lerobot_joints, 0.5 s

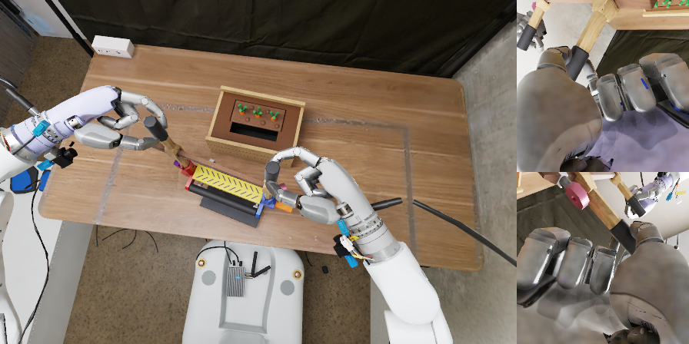R joints -61 -33 9 -147 19 -30 23, 452 -58 451, 6 96 -26, -100 7 4, 20, tips -60 -146 229, -58 -176 230, -30 -142 132, -10 -145 128, 10 -152 121. L joints 40 49 -8 -111 -24 9 -46, 514 146 443, -23 -84 -50, 97 -24 -4, 19, tips -53 159 213, -53 189 216, -24 158 120, -4 160 116, 15 166 107. Camera 337 -46 882, 26 2 -96, 8 -100 0
{"right_j1.pos": -61.5, "right_j2.pos": -32.7, "right_j3.pos": 8.8, "right_j4.pos": -146.8, "right_j5.pos": 19.2, "right_j6.pos": -30.2, "right_j7.pos": 22.8, "right_grip.pos": 21, "right_thumb_x.pos": -60.5, "right_thumb_y.pos": -146.0, "right_thumb_z.pos": 228.6, "right_index_x.pos": -58.1, "right_index_y.pos": -175.5, "right_index_z.pos": 229.8, "right_middle_x.pos": -30.1, "right_middle_y.pos": -141.9, "right_middle_z.pos": 132.0, "right_ring_x.pos": -9.6, "right_ring_y.pos": -144.8, "right_ring_z.pos": 128.3, "right_little_x.pos": 9.7, "right_little_y.pos": -151.8, "right_little_z.pos": 120.8, "left_j1.pos": 40.5, "left_j2.pos": 49.3, "left_j3.pos": -7.6, "left_j4.pos": -111.1, "left_j5.pos": -24.1, "left_j6.pos": 8.6, "left_j7.pos": -46.5, "left_grip.pos": 20, "left_thumb_x.pos": -53.3, "left_thumb_y.pos": 158.6, "left_thumb_z.pos": 213.3, "left_index_x.pos": -53.3, "left_index_y.pos": 188.5, "left_index_z.pos": 215.8, "left_middle_x.pos": -24.4, "left_middle_y.pos": 157.6, "left_middle_z.pos": 119.7, "left_ring_x.pos": -3.6, "left_ring_y.pos": 159.5, "left_ring_z.pos": 116.1, "left_little_x.pos": 15.4, "left_little_y.pos": 165.6, "left_little_z.pos": 107.5}

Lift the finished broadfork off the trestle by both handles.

{"right_j1.pos": -41.2, "right_j2.pos": -34.3, "right_j3.pos": 5.2, "right_j4.pos": -135.8, "right_j5.pos": 23.6, "right_j6.pos": -36.6, "right_j7.pos": 25.7, "right_grip.pos": 0, "right_thumb_x.pos": -60.5, "right_thumb_y.pos": -146.0, "right_thumb_z.pos": 228.6, "right_index_x.pos": -58.0, "right_index_y.pos": -175.4, "right_index_z.pos": 229.8, "right_middle_x.pos": -30.1, "right_middle_y.pos": -142.0, "right_middle_z.pos": 132.0, "right_ring_x.pos": -9.5, "right_ring_y.pos": -144.7, "right_ring_z.pos": 128.4, "right_little_x.pos": 9.7, "right_little_y.pos": -151.9, "right_little_z.pos": 120.7, "left_j1.pos": 20.2, "left_j2.pos": 47.7, "left_j3.pos": 4.3, "left_j4.pos": -101.8, "left_j5.pos": -22.2, "left_j6.pos": 13.4, "left_j7.pos": -47.1, "left_grip.pos": 0, "left_thumb_x.pos": -53.3, "left_thumb_y.pos": 158.6, "left_thumb_z.pos": 213.3, "left_index_x.pos": -53.2, "left_index_y.pos": 188.4, "left_index_z.pos": 215.7, "left_middle_x.pos": -24.4, "left_middle_y.pos": 157.6, "left_middle_z.pos": 119.7, "left_ring_x.pos": -3.6, "left_ring_y.pos": 159.6, "left_ring_z.pos": 116.0, "left_little_x.pos": 15.4, "left_little_y.pos": 165.7, "left_little_z.pos": 107.4}
